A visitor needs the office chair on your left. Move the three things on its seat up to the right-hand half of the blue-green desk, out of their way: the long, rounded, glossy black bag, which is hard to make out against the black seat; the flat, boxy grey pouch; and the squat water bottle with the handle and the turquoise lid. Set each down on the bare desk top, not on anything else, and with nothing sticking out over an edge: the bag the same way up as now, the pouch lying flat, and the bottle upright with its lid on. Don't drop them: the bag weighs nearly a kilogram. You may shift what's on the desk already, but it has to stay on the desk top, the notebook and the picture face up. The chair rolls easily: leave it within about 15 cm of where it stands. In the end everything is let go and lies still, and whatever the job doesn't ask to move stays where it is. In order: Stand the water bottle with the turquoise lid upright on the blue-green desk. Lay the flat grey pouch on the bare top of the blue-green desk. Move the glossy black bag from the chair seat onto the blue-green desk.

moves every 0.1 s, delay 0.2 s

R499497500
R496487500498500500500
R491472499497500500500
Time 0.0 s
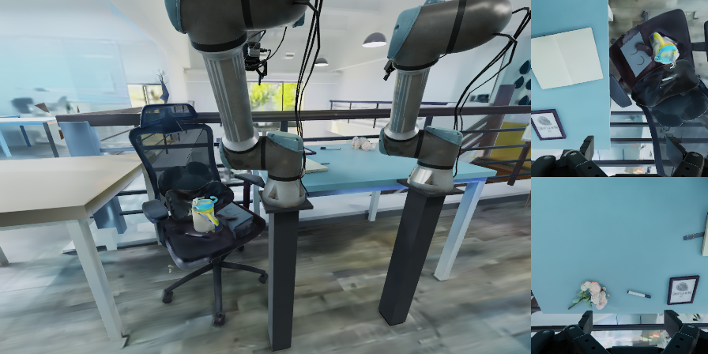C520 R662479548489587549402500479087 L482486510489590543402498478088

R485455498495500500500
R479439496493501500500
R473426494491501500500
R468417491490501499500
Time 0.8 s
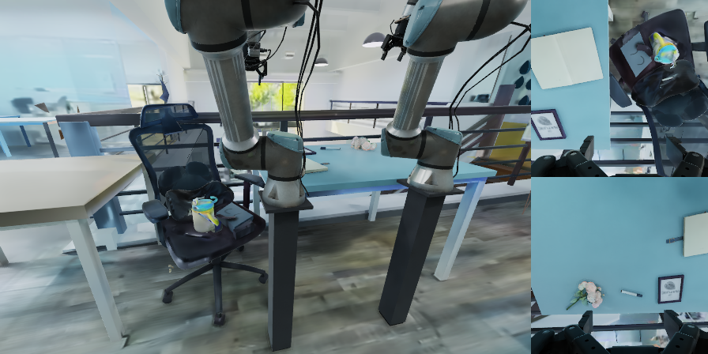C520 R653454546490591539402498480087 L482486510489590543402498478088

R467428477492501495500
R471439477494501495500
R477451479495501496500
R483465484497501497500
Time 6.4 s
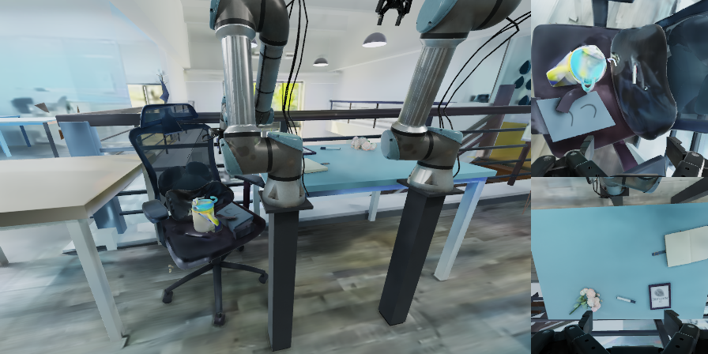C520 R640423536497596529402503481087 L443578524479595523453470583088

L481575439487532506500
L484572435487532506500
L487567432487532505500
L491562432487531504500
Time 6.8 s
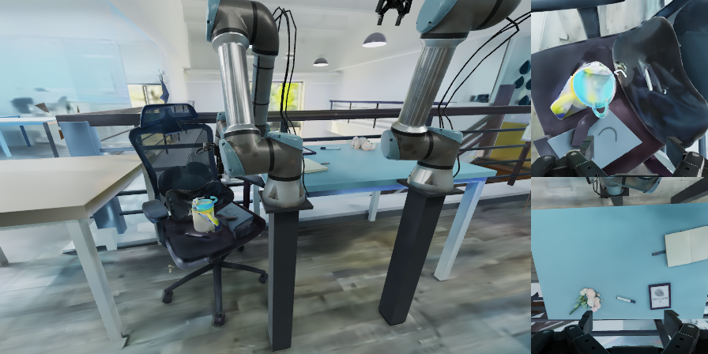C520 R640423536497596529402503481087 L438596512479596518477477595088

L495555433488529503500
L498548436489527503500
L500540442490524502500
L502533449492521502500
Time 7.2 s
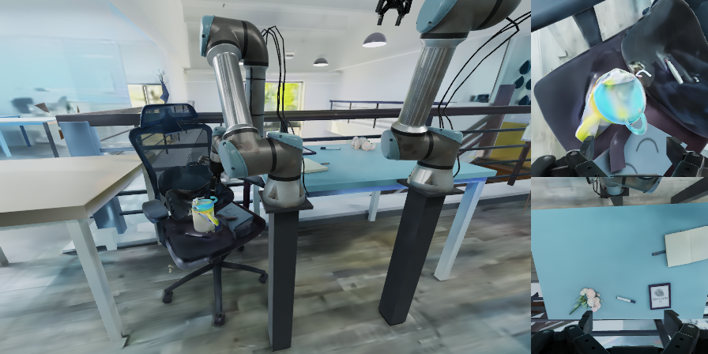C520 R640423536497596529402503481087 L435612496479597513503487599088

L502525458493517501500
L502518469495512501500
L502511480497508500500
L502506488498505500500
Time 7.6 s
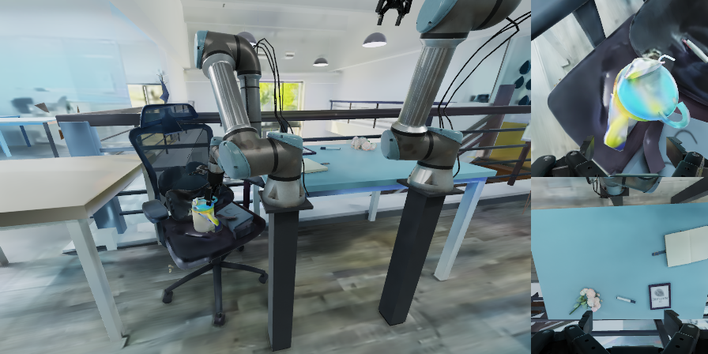C520 R640423536497596529402503481087 L435620484480597510522494597088

L501503493
L501502496
L501501497
L501501498
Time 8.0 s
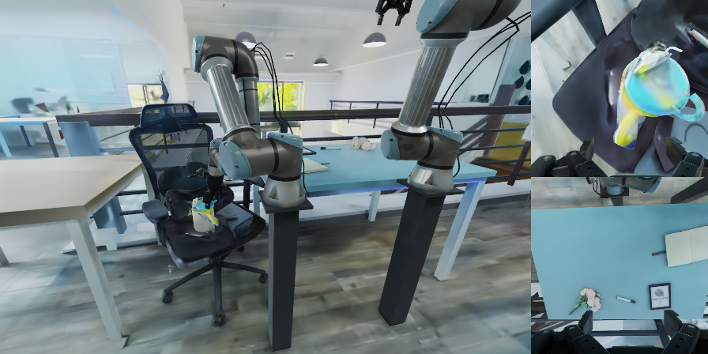C520 R640423536497596529402503481087 L435622480480598509527496596088

hold
hold
hold
hold
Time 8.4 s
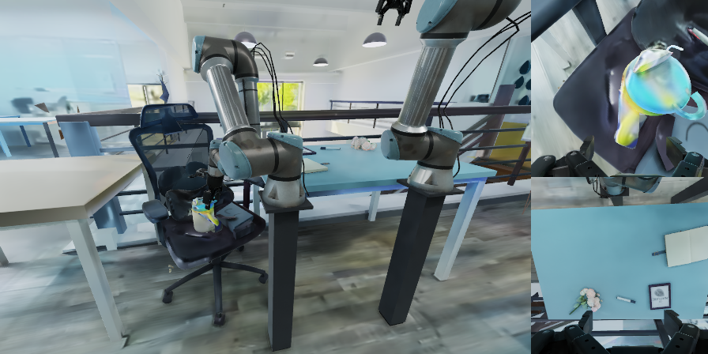C520 R640423536497596529402503481087 L435622480480598509527497596088

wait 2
L499505501501500500478
L497511501501501500478
L496517502502501499478
L495520503502502499490
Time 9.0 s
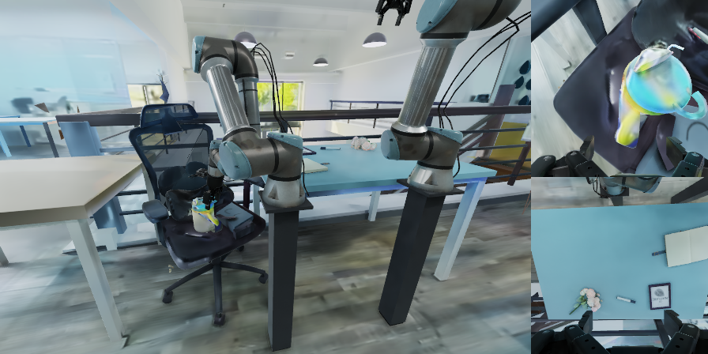C520 R640423536497596529402503481087 L435623480481598509527496596088

L495522503502502499490
L495523503502503499500
L495524503502503499500
L495524503502503499500
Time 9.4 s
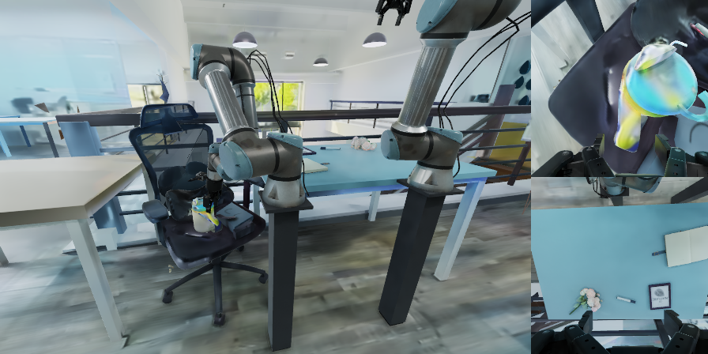C520 R640423536497596529402503481087 L435627480481598511528495596066

L495524503502502499500
L495524503
L495523503
L496518502
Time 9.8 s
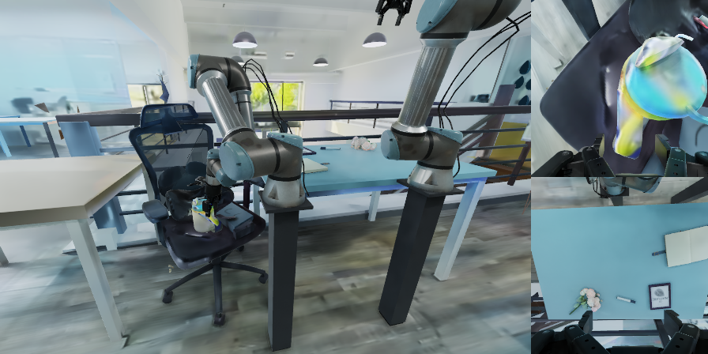C520 R640423536497596529402503481087 L433633481482598513531493595066

L496517502
L496516502
L496516503
L496515503
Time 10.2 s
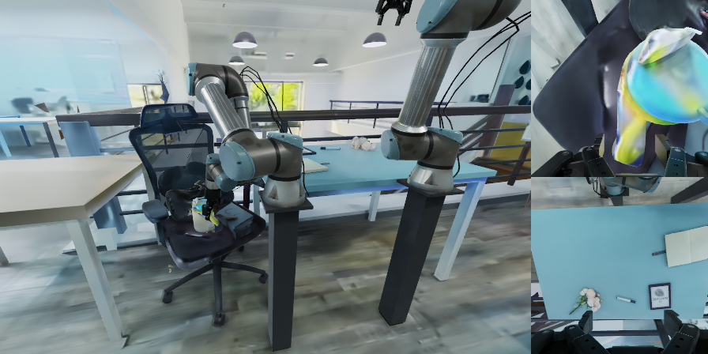C520 R640423536497596529402503481087 L433638481483598513531493595066

L496514503
L497513502
L497511502
L498511502
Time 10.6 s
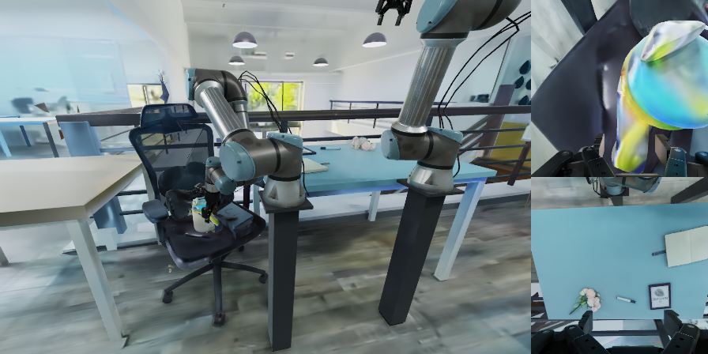C520 R640423536497596529402503481087 L432642482483598513531493595066

L498510502
L498509502
L498508502
L498508502
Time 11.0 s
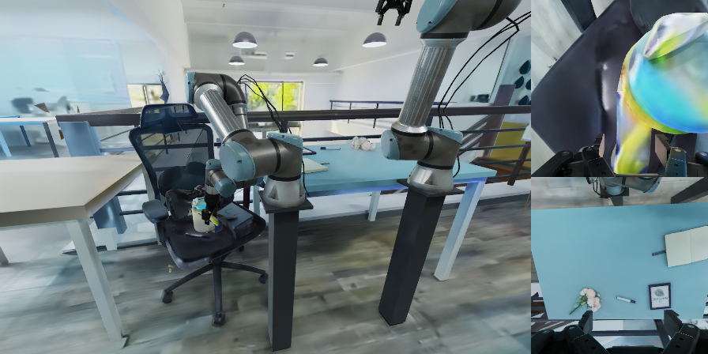C520 R640423536497596529402503481087 L431644482483598513531493595066

L498507502
L498506501
L498506501
L498505501
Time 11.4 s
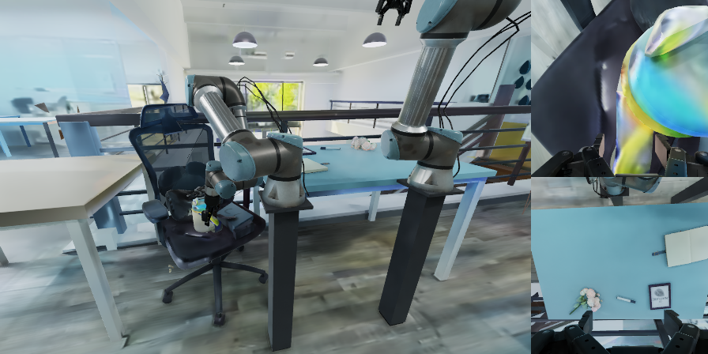C520 R640423536497596529402503481087 L431646482483598513531493595066

L499505501
L499504501
L499504501
L499504501
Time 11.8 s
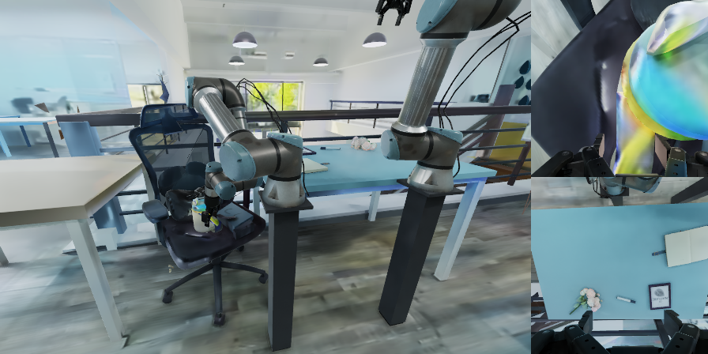C520 R640423536497596529402503481087 L431647482483598513531493595066

L499504501
L499504501
L498504502
L498504502
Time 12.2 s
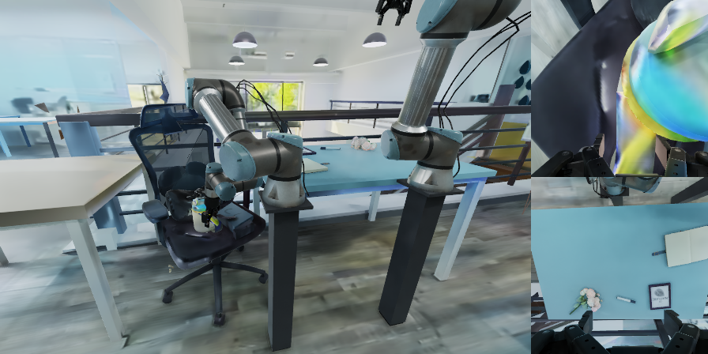C520 R640423536497596529402503481087 L431648483483598513531493595066

L498504502
L499504501
L499503501
hold
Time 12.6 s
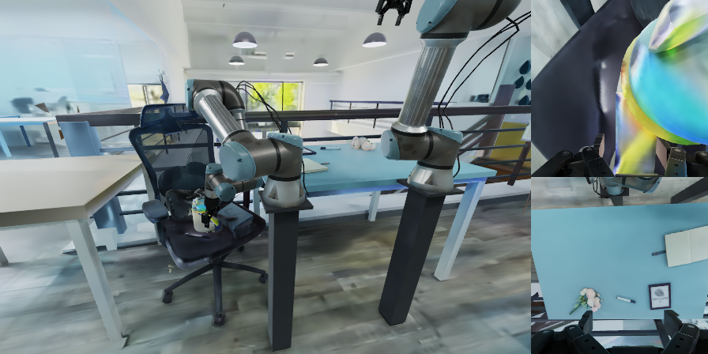C520 R640423536497596529402503481087 L430649483483598513531492595066

hold
hold
hold
L500500500501501500460
L500500500500501500460
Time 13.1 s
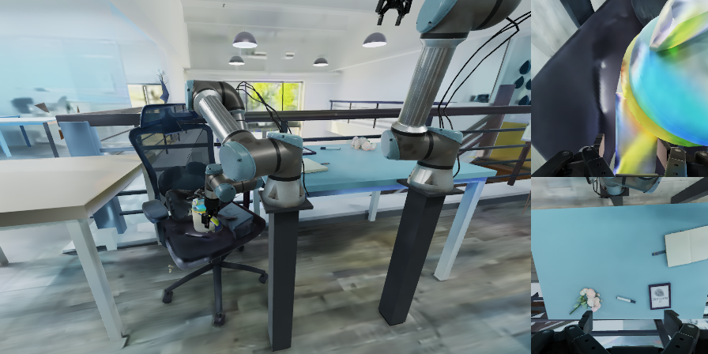C520 R640423536497596529402503481087 L430650483483598513531492595066

L500500500500501500460
hold
L500500500500500500460
L500500500500500500460
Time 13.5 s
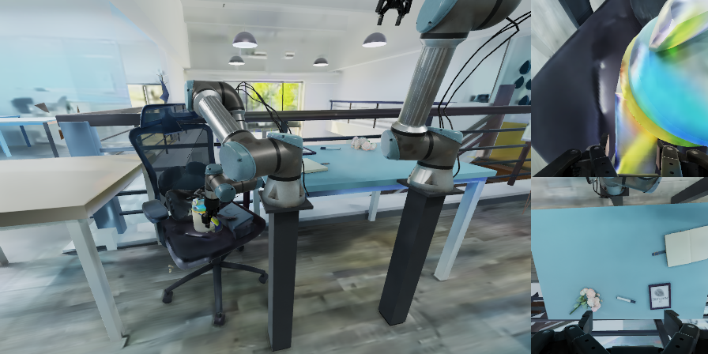C520 R640423536497596529402503481087 L430650483483598514532492595048

L500500500500500500460
L500500500500500500461
hold
hold
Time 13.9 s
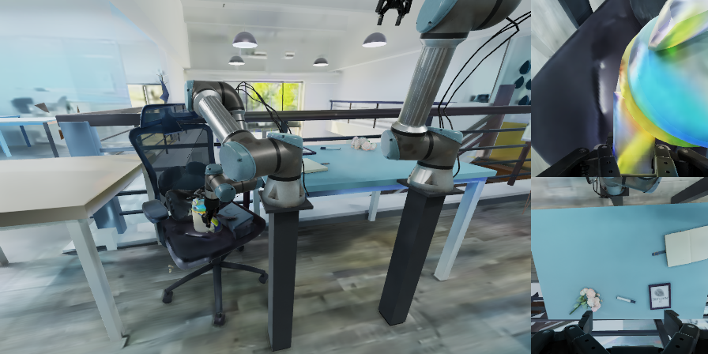C520 R640423536497596529402503481087 L430650483483598514532492595040

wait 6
L500494499
L500488498499500500490
L501483497
L500479497499500501490
L500477496
L500475496498500501490
L501476497
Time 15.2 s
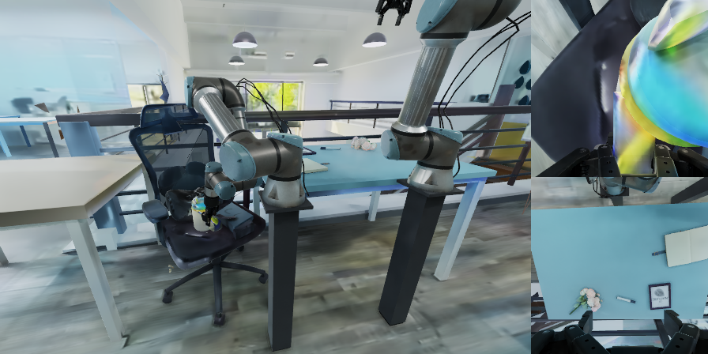C520 R640423536497596529402503481087 L430646482483598513532493595040

L501476497
L501476497498500501490
L501477497
L500482498
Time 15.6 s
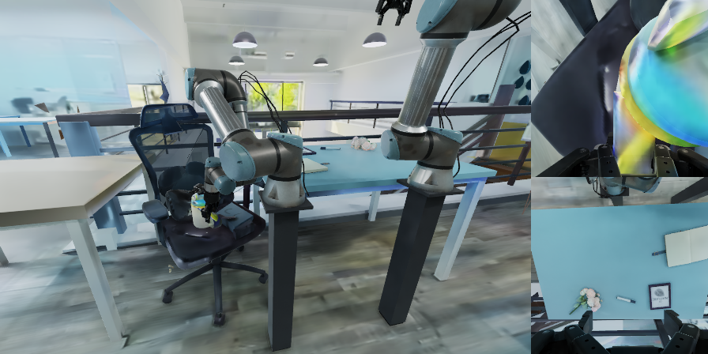C520 R640423536497596529402503481087 L431641481483598512532494595040

L500487498
L500492499
L500496500
L500497500
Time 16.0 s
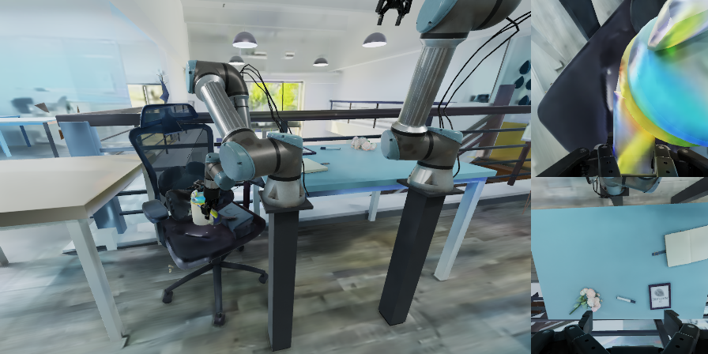C520 R640423536497596529402503481087 L431637481482598510532496595040

hold
hold
hold
hold
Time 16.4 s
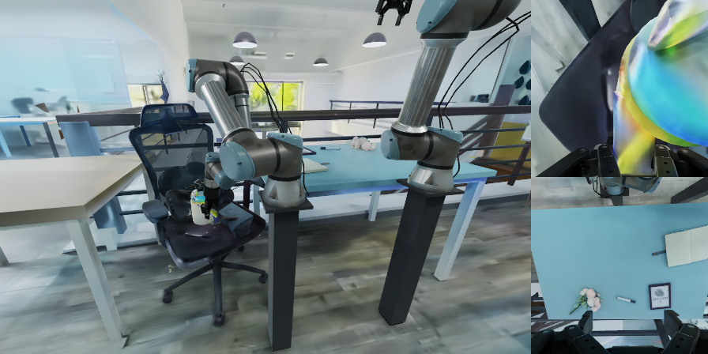C520 R640423536497596529402503481087 L431636481482598510532496595040

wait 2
L500499501
L502495505500498500490
L504487510500496499490
L508478516500494498490
L513468521500491497490
L518459525500489496490
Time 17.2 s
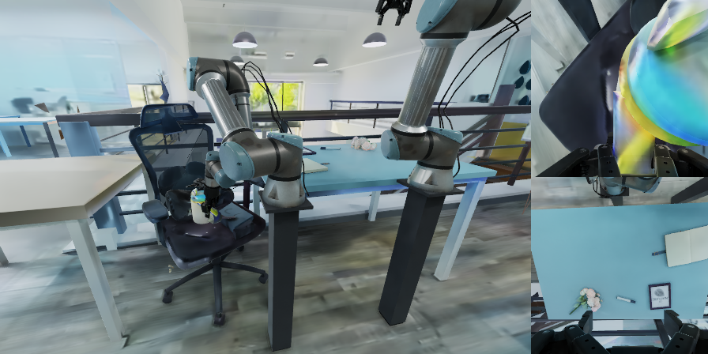C520 R640423536497596529402503481087 L431635482482598510530496595040

L523450527499487495490
L529442527499485495490
L535435525499483494490
L541430521499481494490
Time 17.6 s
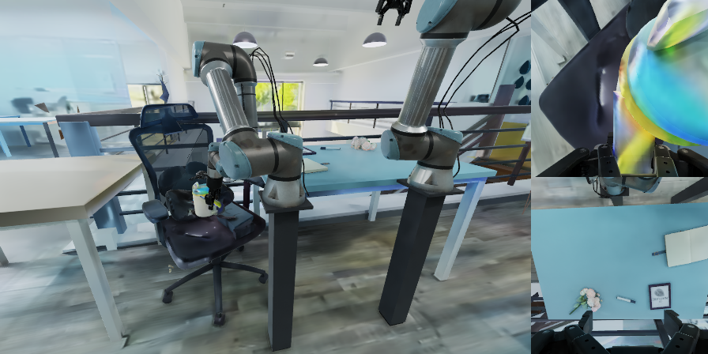C520 R640423536497596529402503481087 L435625488484598509522495597040

L546427514498480495490
L551425507498479495490
L553426499497479495490
L555427490497479496490
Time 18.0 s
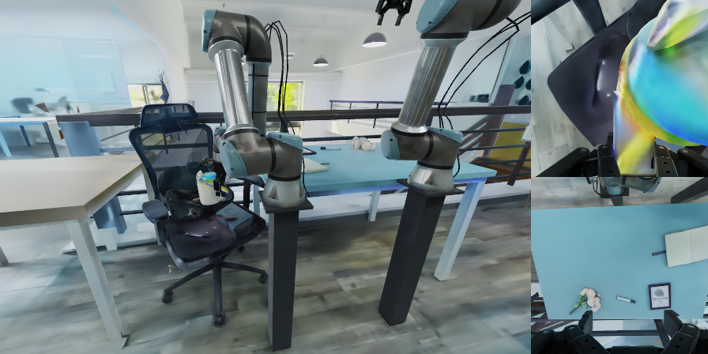C520 R640423536497596529402503481087 L444609493487599505507495600040

L554431482497479496490
L553436474496479497490
L550442468496479498490
L546448464496480499490
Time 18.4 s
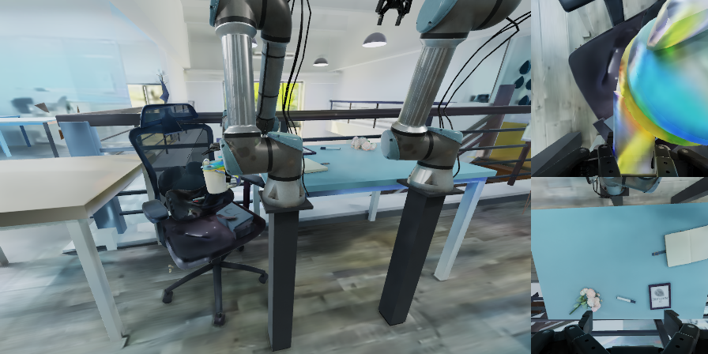C520 R640423536497596529402503481087 L457591492490600501489498599040

L541455461496481499490
L535462461496483500490
L529469462497485500490
L524475466497488500490
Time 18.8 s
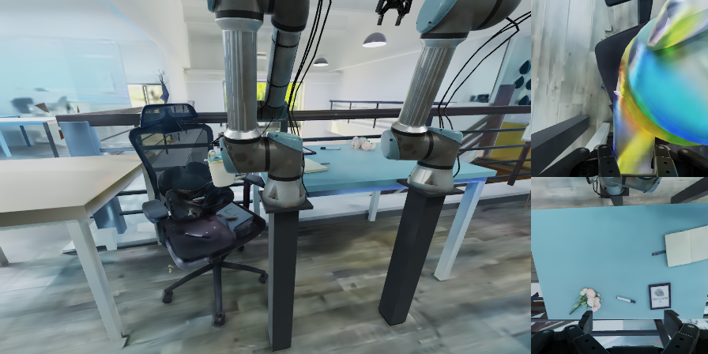C520 R640423536497596529402503481087 L468578484492600497472501596040

L518482471498490500490
L513487479498493500490
L508493486499495500490
L505496492
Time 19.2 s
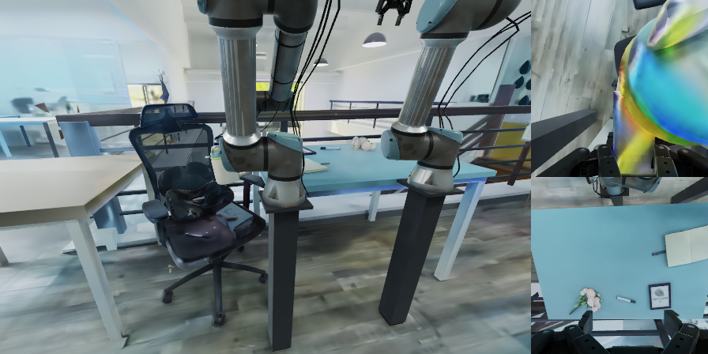C520 R640423536497596529402503481087 L474571476492599494462503592040

L502498496
L501499498
hold
hold
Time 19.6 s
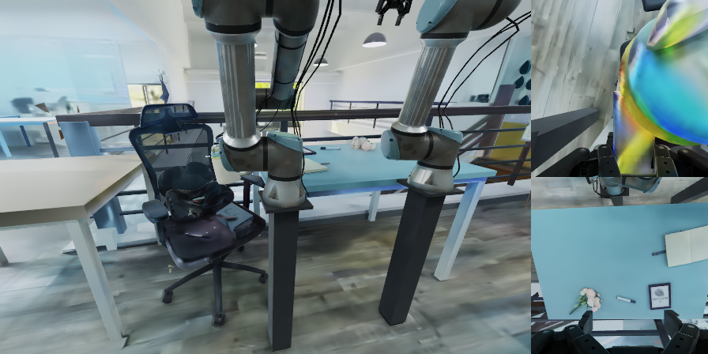C520 R640423536497596529402503481087 L476570474492599493459503591040

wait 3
L501498504500502500490
L504493517500505500490
L510485537501511500490
L518475563501518501490
L530466589502526501490
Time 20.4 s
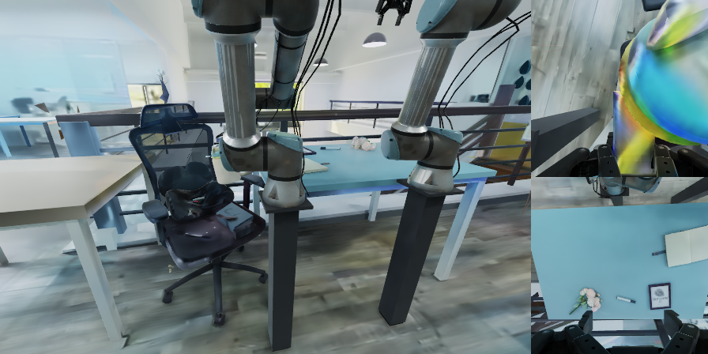C520 R640423536497596529402503481087 L476569475493599493460504592040

L545459614503533501490
L539467594503528501490
L555465609503533501490
L575466622503538501490
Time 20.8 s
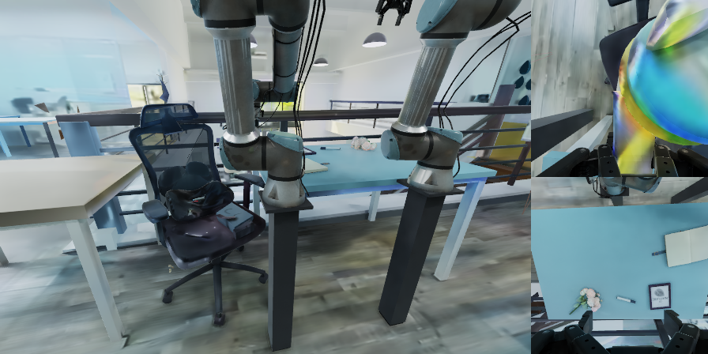C520 R640423536497596529402503481087 L482562493491599495478503598040

L565473600503531501490
L589473615503537501490
L570481585503527501490
L597482601503534501490
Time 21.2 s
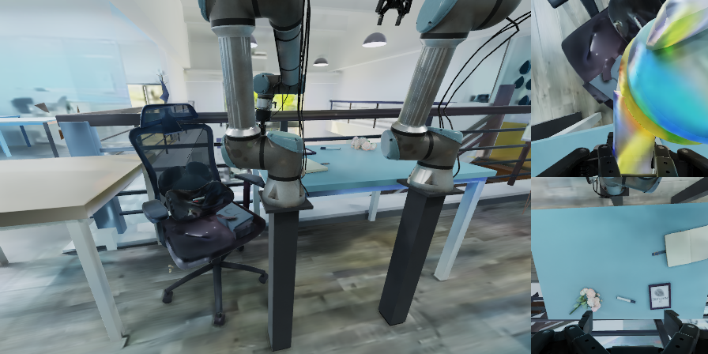C520 R640423536497596529402503481087 L497554520490599500506500600040

L577487575502526501490
L610489591503534502490
L587493568503526501490
L622495580503534502490
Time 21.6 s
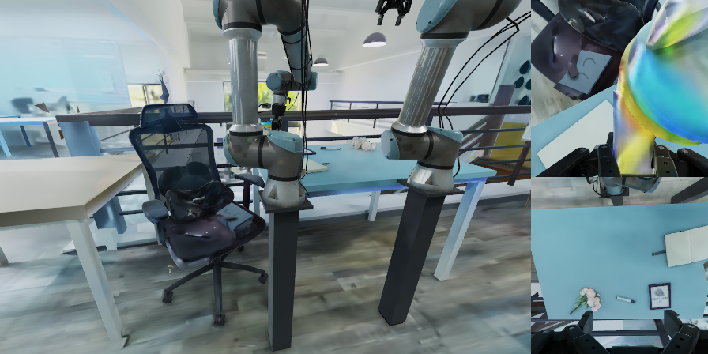C520 R640423536497596529402503481087 L516549542490599505531498595040

L597498560503526501490
L632502568503534502490
L604503550503526501490
L638508554503534501490
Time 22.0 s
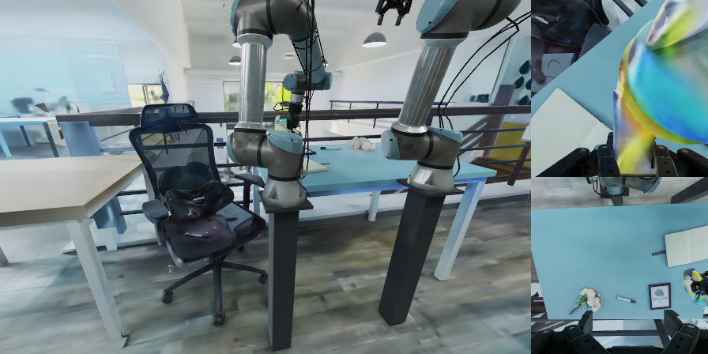C520 R640423536497596529402503481087 L541548560491599510554497584040

L607507538503526501490
L639513538503532501490
L607511526503524501490
L636518523503530501490
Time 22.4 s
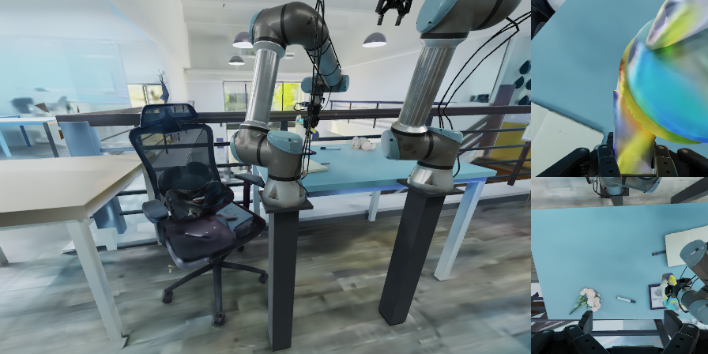C520 R640423536497596529402503481087 L570549573493599514573496568040

L604515515503523501490
L627521510503528501490
L641525502504530502490
L615521500503525501490
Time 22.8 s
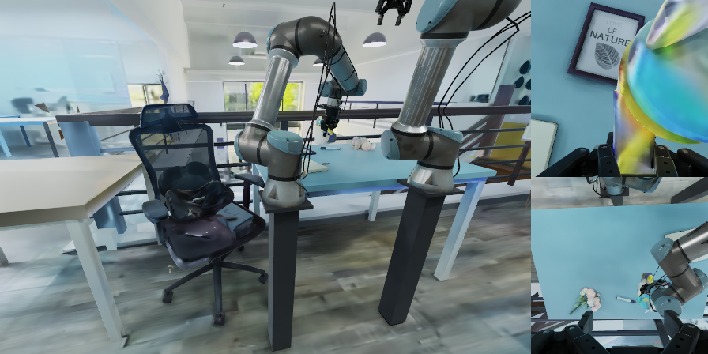C520 R640423536497596529402503481087 L599553579495598518586495550040

L620524493503526501490
L612525488503524501490
L602524485503522501490
L582520486503518501490
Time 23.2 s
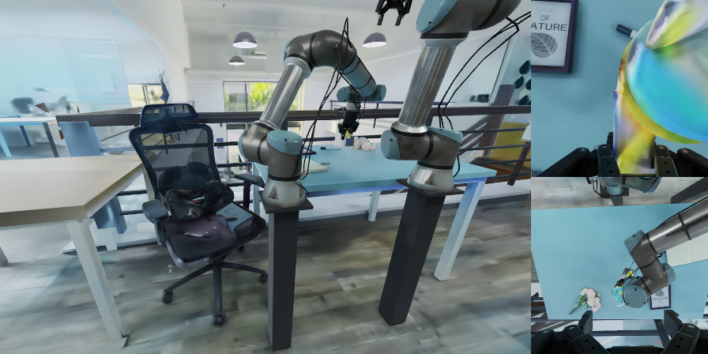C520 R640423536497596529402503481087 L629558579499598521595495530040

L555514490502512501490
L533508494501507500490
L517504497501504500490
L508502499
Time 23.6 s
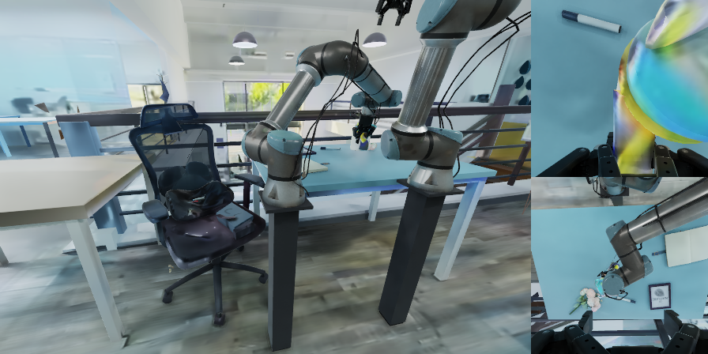C520 R640423536497596529402503481087 L649563576501597522599495515040

L504501499
L503501500
hold
hold
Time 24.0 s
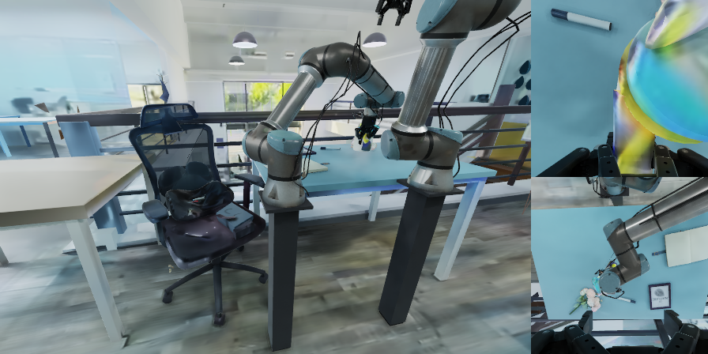C520 R640423536497596529402503481087 L652564575502597523599495512040

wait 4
L499503500
L499505500501499500490
L499508500
L499510500
L499510499
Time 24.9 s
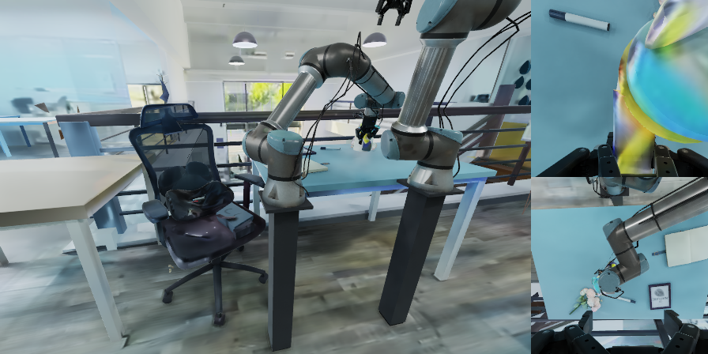C520 R640423536497596529402503481087 L653564576502597524599495512040

L499510499501500501490
L499509499
L499508499
L499508499
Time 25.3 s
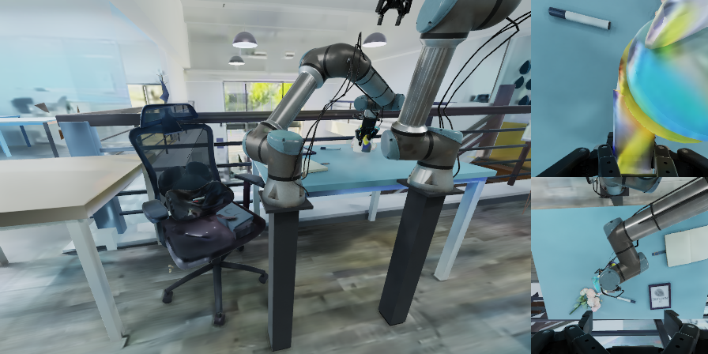C520 R640423536497596529402503481087 L652566576502597524599495512040

L499507500
L499507500
L499506500
L499506499
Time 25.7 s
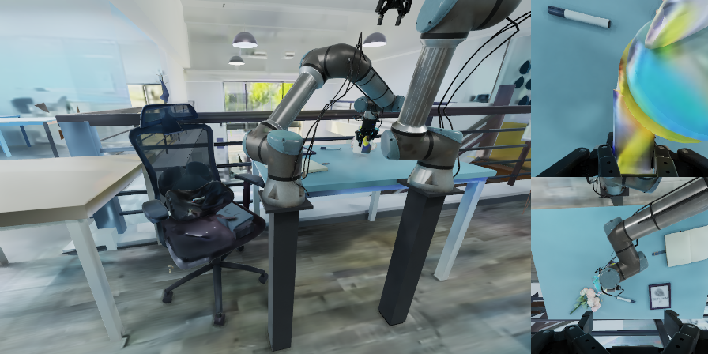C520 R640423536497596529402503481087 L652568576501597525599495512040

L499506499
L499506499
L499505499
L499505499
